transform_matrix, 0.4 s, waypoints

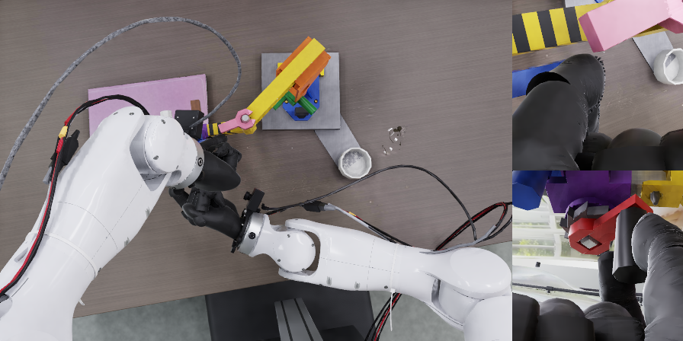R 449 162 188, 88 26 -40, -1 -83 -56, 14, tips 15 -129 192, 16 -157 188, -2 -123 118, 10 -123 107, 23 -120 99. L 469 99 250, 58 -7 -81, -65 -64 -41, 0, tips -3 139 185, -14 143 186, -27 122 117, -12 121 111, 6 120 104. Camera 347 50 1167, 8 -1 -100, -16 -99 0
right matrix: 0.473 -0.008 0.881 0.449 -0.497 -0.828 0.259 0.162 0.728 -0.560 -0.395 0.188; gripper: 0.014; thumb: 0.015 -0.129 0.192; index: 0.016 -0.157 0.188; middle: -0.002 -0.123 0.118; ring: 0.010 -0.123 0.107; little: 0.023 -0.120 0.099
left matrix: 0.488 -0.653 0.579 0.469 -0.769 -0.635 -0.068 0.099 0.412 -0.413 -0.812 0.250; gripper: 0.000; thumb: -0.003 0.139 0.185; index: -0.014 0.143 0.186; middle: -0.027 0.122 0.117; ring: -0.012 0.121 0.111; little: 0.006 0.120 0.104

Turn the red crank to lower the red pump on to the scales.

right matrix: 0.473 -0.007 0.881 0.449 -0.496 -0.829 0.260 0.162 0.728 -0.559 -0.396 0.188; gripper: 0.000; index: 0.015 -0.158 0.188; little: 0.024 -0.120 0.099
left matrix: 0.489 -0.652 0.580 0.465 -0.769 -0.636 -0.066 0.099 0.411 -0.413 -0.812 0.256; middle: -0.027 0.122 0.116
